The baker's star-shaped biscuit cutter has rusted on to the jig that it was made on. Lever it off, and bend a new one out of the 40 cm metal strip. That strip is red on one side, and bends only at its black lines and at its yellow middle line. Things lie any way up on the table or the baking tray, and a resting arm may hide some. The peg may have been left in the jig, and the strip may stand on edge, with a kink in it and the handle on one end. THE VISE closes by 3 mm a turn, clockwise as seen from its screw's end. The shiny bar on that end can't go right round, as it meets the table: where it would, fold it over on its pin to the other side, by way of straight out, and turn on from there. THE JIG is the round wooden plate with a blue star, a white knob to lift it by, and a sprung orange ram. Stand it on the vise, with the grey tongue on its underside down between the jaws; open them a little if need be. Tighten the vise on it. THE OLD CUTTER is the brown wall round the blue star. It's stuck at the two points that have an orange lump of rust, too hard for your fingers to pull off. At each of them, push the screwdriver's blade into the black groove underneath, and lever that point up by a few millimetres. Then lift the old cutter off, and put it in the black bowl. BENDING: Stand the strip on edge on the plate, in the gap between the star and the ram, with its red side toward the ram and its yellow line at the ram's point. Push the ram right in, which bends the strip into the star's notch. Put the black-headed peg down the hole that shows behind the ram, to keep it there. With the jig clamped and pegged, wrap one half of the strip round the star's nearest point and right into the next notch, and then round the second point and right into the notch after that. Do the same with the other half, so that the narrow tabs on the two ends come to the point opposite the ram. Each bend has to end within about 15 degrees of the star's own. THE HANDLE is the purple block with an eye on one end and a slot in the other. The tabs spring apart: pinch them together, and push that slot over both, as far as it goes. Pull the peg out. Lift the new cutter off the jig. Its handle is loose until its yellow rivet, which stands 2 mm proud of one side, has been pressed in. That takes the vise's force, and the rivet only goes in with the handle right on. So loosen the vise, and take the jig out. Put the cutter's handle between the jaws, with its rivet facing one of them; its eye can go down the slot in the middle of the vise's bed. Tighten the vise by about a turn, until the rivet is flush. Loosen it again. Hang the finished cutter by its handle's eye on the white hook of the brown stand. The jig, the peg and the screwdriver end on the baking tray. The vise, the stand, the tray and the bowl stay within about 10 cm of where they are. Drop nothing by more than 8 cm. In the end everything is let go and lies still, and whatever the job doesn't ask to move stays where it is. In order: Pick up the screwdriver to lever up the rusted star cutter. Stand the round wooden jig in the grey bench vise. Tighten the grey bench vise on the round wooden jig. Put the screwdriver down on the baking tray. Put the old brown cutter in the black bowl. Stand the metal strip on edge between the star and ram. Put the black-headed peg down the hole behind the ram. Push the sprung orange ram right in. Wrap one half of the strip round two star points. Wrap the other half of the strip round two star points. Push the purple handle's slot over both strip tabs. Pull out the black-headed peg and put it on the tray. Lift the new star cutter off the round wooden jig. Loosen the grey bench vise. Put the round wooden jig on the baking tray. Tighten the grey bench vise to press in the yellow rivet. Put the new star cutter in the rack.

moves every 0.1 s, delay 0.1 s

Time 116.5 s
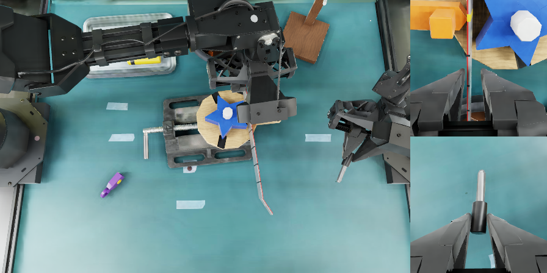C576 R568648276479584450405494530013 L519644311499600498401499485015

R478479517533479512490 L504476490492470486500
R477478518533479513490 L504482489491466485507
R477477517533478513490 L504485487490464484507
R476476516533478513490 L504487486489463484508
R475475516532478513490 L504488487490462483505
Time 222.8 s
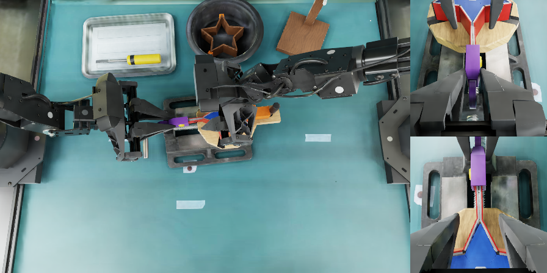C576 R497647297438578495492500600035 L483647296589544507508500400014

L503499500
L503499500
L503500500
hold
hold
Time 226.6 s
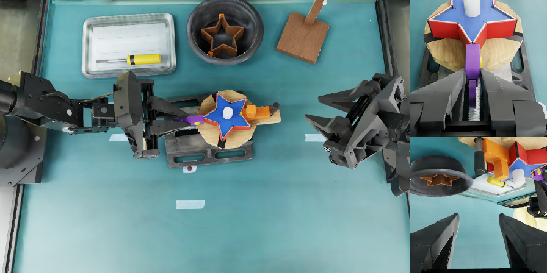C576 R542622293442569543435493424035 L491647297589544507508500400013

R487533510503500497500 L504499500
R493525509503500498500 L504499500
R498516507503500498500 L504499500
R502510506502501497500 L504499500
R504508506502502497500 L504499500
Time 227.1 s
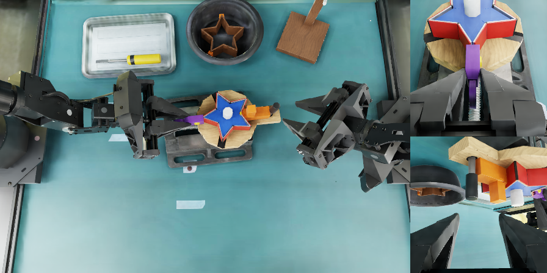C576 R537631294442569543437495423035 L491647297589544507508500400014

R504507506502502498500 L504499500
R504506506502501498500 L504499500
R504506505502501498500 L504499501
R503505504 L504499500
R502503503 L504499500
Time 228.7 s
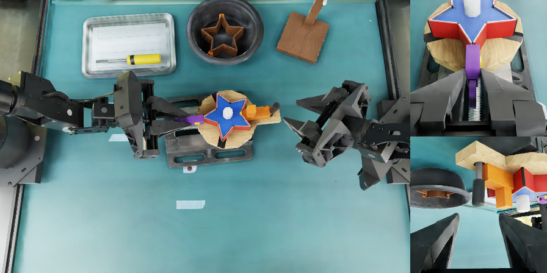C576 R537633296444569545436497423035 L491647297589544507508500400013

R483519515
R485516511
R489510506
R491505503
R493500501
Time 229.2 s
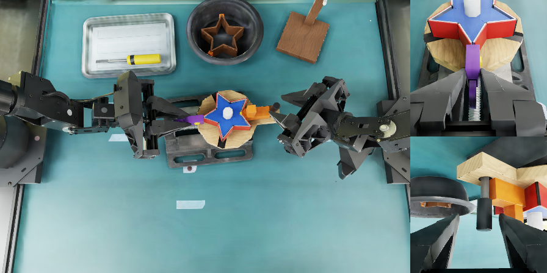C576 R533641301445570545435498424035 L491647297589544507508500400014

R495498500
R495496499
R496495499
R496496499
R496496499
R497496499
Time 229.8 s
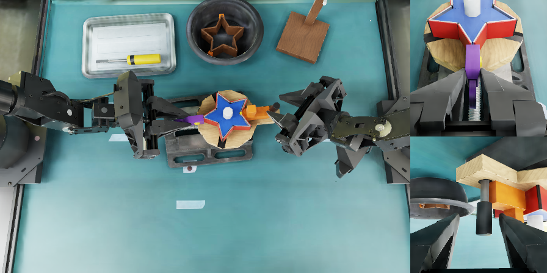C576 R532642302445570545436498424035 L491647297589544507508500400014

R498497499
R499498500
R499498500
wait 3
R500499500500501500465
R500500500500501499465
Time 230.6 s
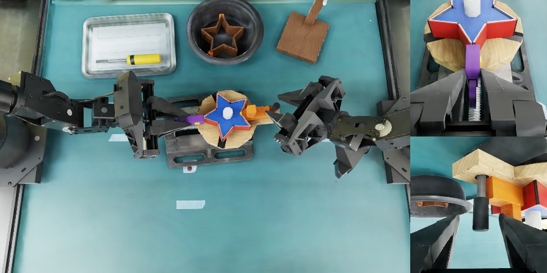C576 R531641302444570545435497424029 L491647297589544507508500400013

R500500499500500499479
R501501500500500499489
R501501500500500499489
R500501500501500500489
hold
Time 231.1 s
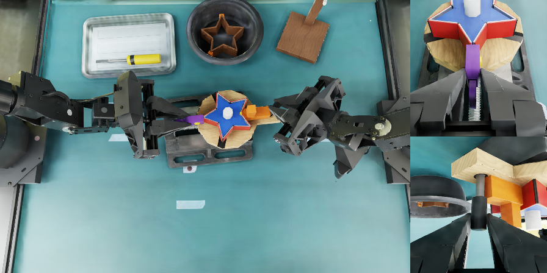C576 R531641301444570545435497424012 L491647297589544507508500400013

hold
hold
hold
hold
hold
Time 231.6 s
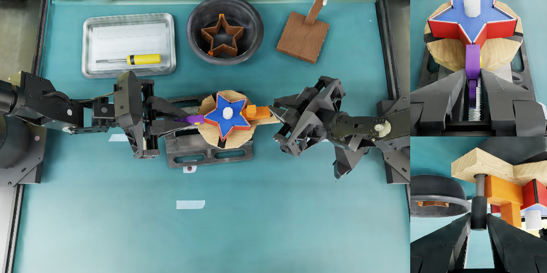C576 R531641301444570545435497424012 L491647297589544507508500400013

hold
hold
R498500497
R495500495
R495498495
R495496495
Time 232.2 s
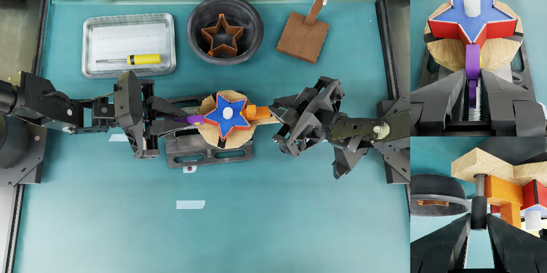C576 R531641301445569546435498424012 L491647297589544507508500400013

R496493495
R498491495
R498488495
R499486495
R498488495
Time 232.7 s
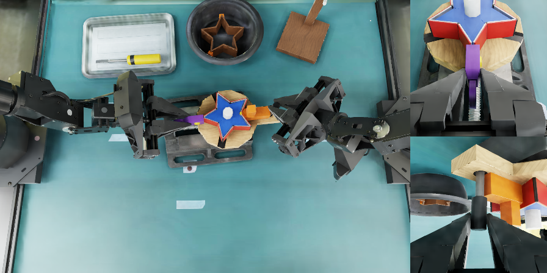C576 R531640301446570546434499425012 L491647297589544507508500400014

R498491496
R498494496
R497494496
R497495496
R497495496
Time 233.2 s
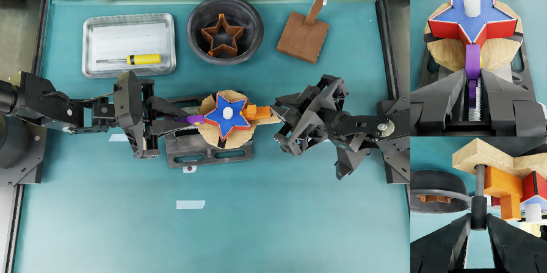C576 R531638301446570547434499425012 L491647297589544507508500400013

R497496496
R497496496
R498498497
R498498497
R498499498
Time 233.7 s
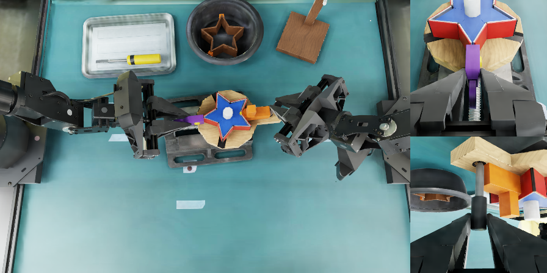C576 R531637301445570546434498425012 L491647297589544507508500400013

R499499498
hold
R500492499
R501484500 L499499499
R502480501
R503481502
R503487503
R504494504
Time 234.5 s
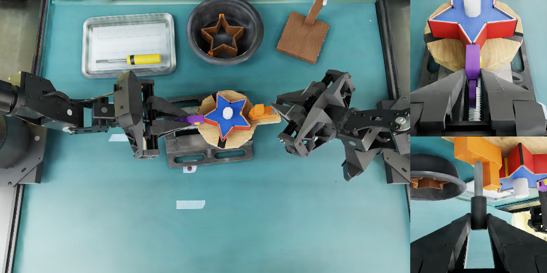C576 R530629299443569544436496423012 L491647297589544507508500400013

R504500505500502498490
R504502505
R504504506500502498490
R504504506500502498490
R504505506500502498490
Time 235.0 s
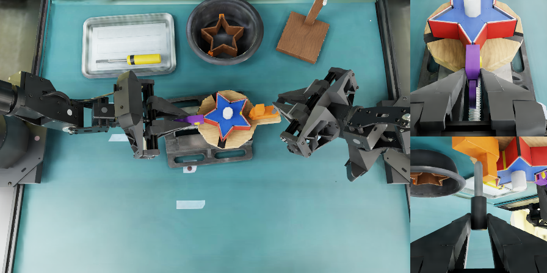C576 R530627299442569544436496423012 L491647297589544507508500400014

R504505507501502498490
R503504506
R503504505
R503504504
R502504502
R502504502
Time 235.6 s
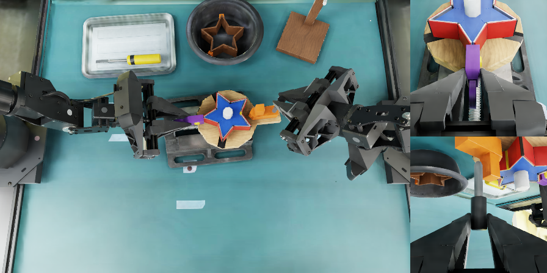C576 R530627300443569545436496424012 L491647297589544507508500400014

R502503501
R501502500
hold
hold
hold
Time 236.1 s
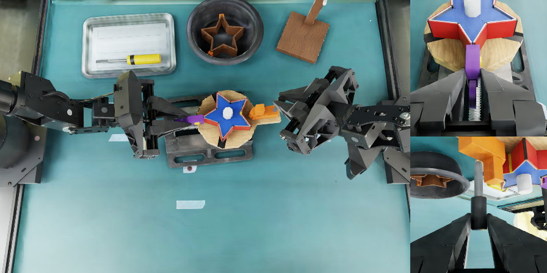C576 R531628300444569545435497424012 L491647297589544507508500400014

hold
R500499510492515498490 L500499500500499498490
R499497520484531497490 L499499500500499497490
R497494528479541497490 L499498500500500496490
R497493528477543497490 L500498501501500495490
R496493527477543497490 L500498500500500495490
R495492526477543498490 L500497500500500496490
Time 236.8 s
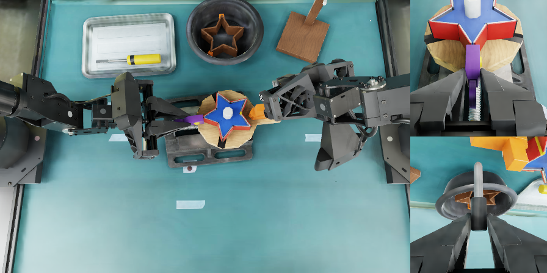C576 R532629311476586546405489472012 L491647297591540507508500400014

R495492525477543498490 L499496500500499497490
R493492525478543498490 L500494500500499497490
R490493525478542500490 L500492500500500497490
R486493524479542502490 L499490500
R477496524481540505490 L499487500
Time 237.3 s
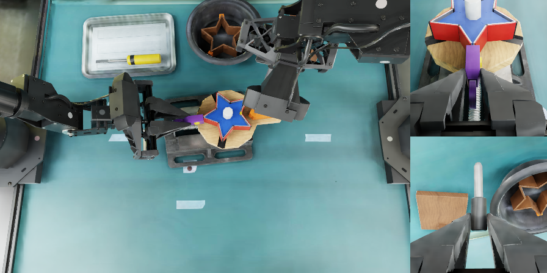C576 R531628322502597525406493533012 L491647297592539508508500400013

R469498524484539508490 L499485500500500497490
R455503523488537514490 L499485500500500497490
R444507522492535518490 L500484500500500497490
R437508522494534520490 L499484500500500497490
R435508522495534521490 L499484500500500497490
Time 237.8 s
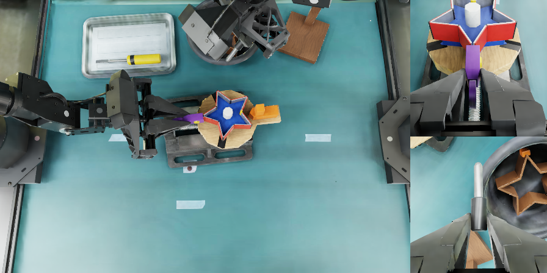C576 R516634333497600505443494582012 L491644296592538507508500400014

R435506523495534522490 L499481500501500496490
R434504525496534522490 L500479500501500495490
R434503526496534522490 L500477500501500494490
R434502526496534522490 L499479500500499495490
R434500526496535523490 L499479500500500495490
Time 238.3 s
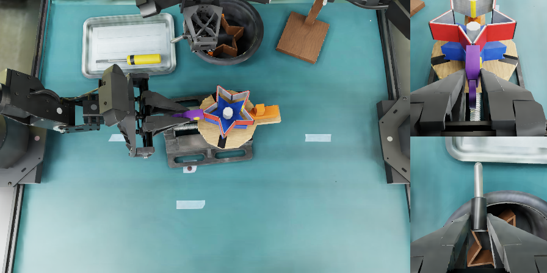C576 R490643344474596508496491600012 L491638297594534508508500400014

R434498526497535523490 L499479500500500495490
R446498520499526519490 L499485499500500497490
R458499513500518515490 L498491500
R473498505501508511490 L498495499
R482496499501502508490 L499496499
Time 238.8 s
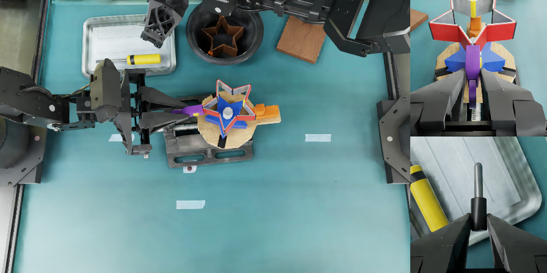C576 R471654355461590518540499592012 L491633297595530508509500400014

R487490497501500507490 L499496499
R489488496501500505490 L499496499
R491485496501500505490 L499497499
R491483495501500505490 L499498499
R491481495501500505490
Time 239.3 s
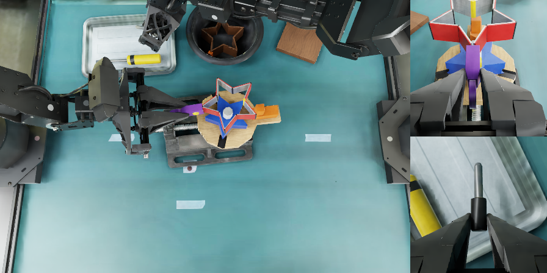C576 R469658356459589519542499591012 L491632297595529508509499400014

R491480495501499505490
R491481495501499504490
R491480495501499505490
R493481495501499504490
R493481498501500504490
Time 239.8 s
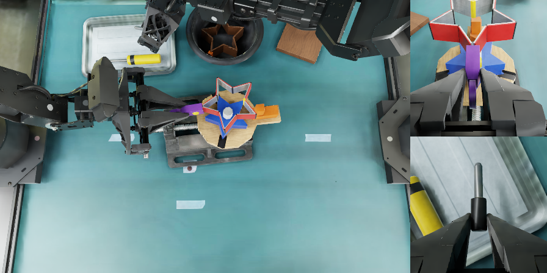C576 R469658355459589519541500591012 L491631297595529508509499400014

R496483500501500503490
R498487502
R498491502
R499496501
R500497501
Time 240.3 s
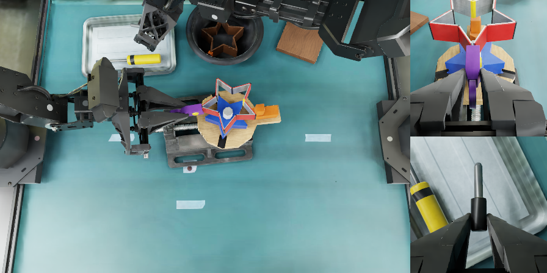C576 R467654354456588520541500591012 L491632297595529508509499400014

R500498501
hold
hold
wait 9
R499510500
R499521500
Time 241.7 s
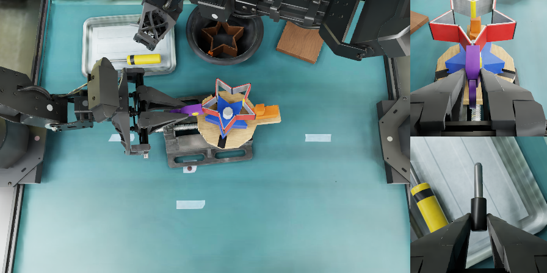C576 R467653354456587520541500591012 L491632297595529508509499400014

R500528501
R503537499
R505538498498500497490
R506536498498500497490
R505529499499500497490
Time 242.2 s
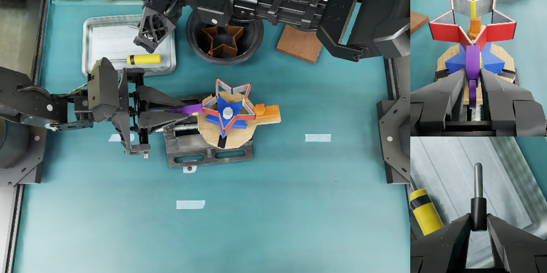C576 R466657355453586521541500591012 L491632297595529508509499400014

R505525498499500496490
R505522498499500496490
R506522498499500496490
R506521498499500497490
R506521498499500497490
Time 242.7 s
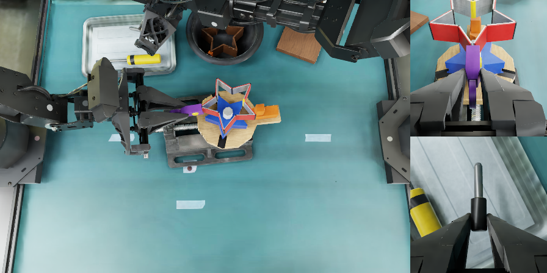C576 R466660355453586521542500591012 L491632297595529508509499400014

R504516499499500497490
R503509499
R501505499
hold
hold
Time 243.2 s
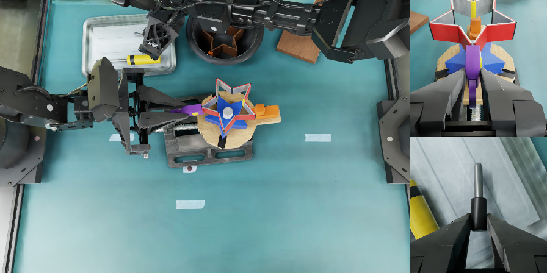C576 R467664354456587520542500591012 L491632297595529508509499400014

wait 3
R500500500500499500514 L502496490501496496490
L504492480501493492490
R500499500500500500516 L505492472502490491490
R500499501500500500507 L505495472503488492490
L507493474504484493490
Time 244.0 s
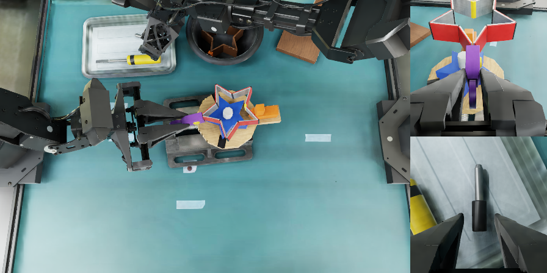C576 R467664354456587520542500591029 L491628290596520517517502401014

L508491475505482494490
R499478501 L507492474504478497490
R499459501 L506492474502476498490
R499444501 L506493473498472501490
R497430501501500503500 L505493472495469503490
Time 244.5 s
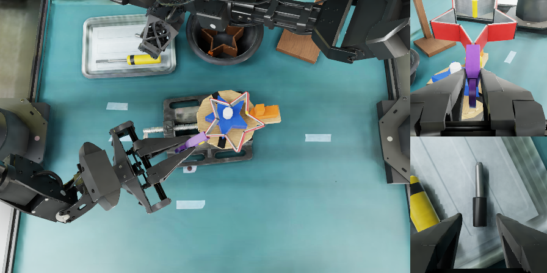C576 R468659354458589519541500591030 L493623278585512551551507414013

R500427499501503503500 L504494474490470505490
R503429494500506503500 L504495476486472506490
R513437482496515502500 L503497483488479505490
R520443470493523501500 L504498488491486503490
R529451455490530500495 L504499493496493501490
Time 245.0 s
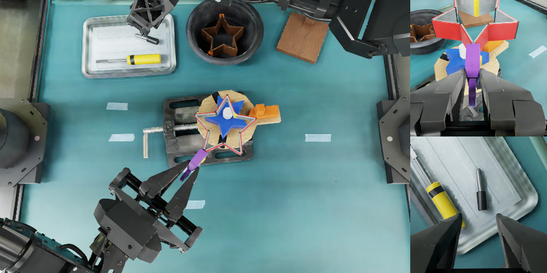C576 R470637352460589521554504584030 L493621270560527576578503437013

R535458447488533499495 L504499495
R539463445488535498494 L504498497
R540465447488536497500 L504498496
R541466449487537497500 L504499496
R542466449487537497500 L504498497
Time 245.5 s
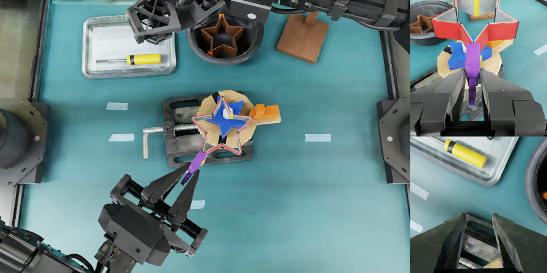C576 R484621329474594521590517539023 L493622269556529578581502441013

R543467449487537497495 L503498498
R543469447487536497495 L502499499
R543471447486536496494
R543471447486536496500
R542472448486537496495
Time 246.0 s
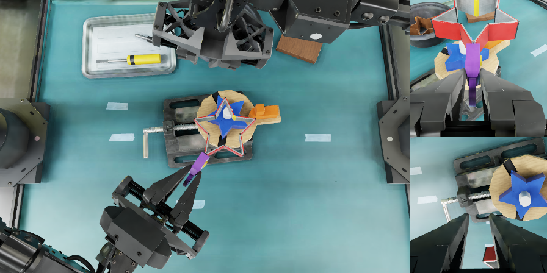C576 R500607306486598511596516476017 L494621269556529577581501441013

R542472447486536496500
R537481454488530496500
R531490462490525496500
R520507476494516497500
R512519486496508497500
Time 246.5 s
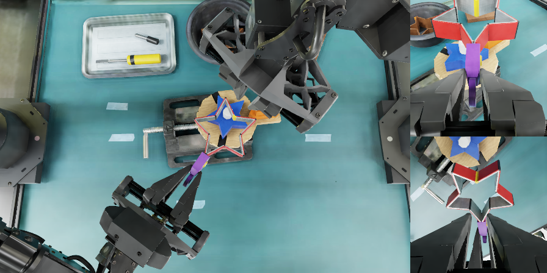C576 R513596286490599498572505431013 L494621269557529577580501441013

R505526493499503497500
R503527496500501497500
R503521497
R503516498
R504510498
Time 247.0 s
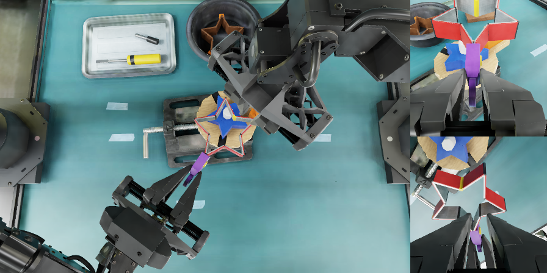C576 R514603284491599496569503427013 L494621269557529577580501441013

R504508498
R504506498
R504505498
R504505499
R504505498
R503504499
R502503499
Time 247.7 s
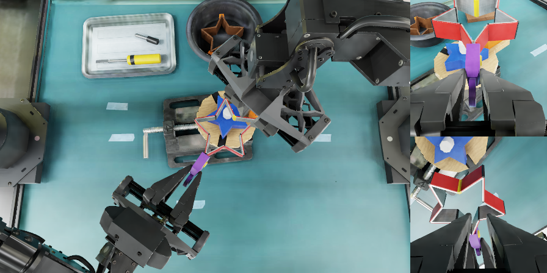C576 R514605284491600496569503427013 L494621269557529577580502441013

R501502500
hold
hold
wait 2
R500507500498501502500
R500514500497501503500
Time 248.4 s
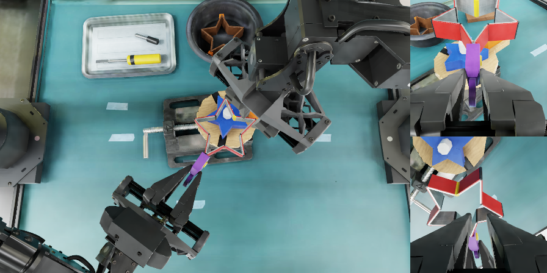C576 R515606283492600496569502427013 L494621269557529577580502441013

R500516501496502504500
R500517502495502504500
R499516504496502504500
R498516504498502503500
R497515503
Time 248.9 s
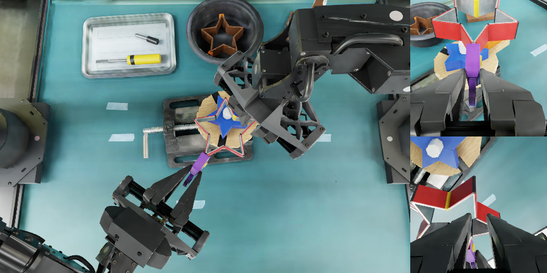C576 R515614282488599491567501426013 L494621269557529577580502441013

R497515502
R497509502
R498505501
R499503502
R499503503
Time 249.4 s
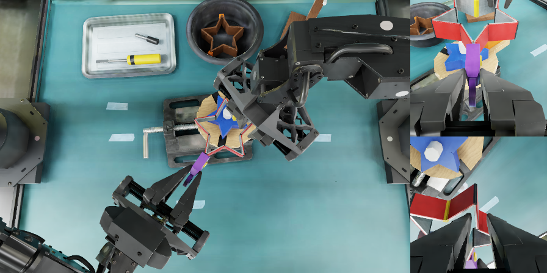C576 R514618282487599491567502425013 L494621269557529577580502441013

R499502503
R499502502
R499502503
R499502502
hold
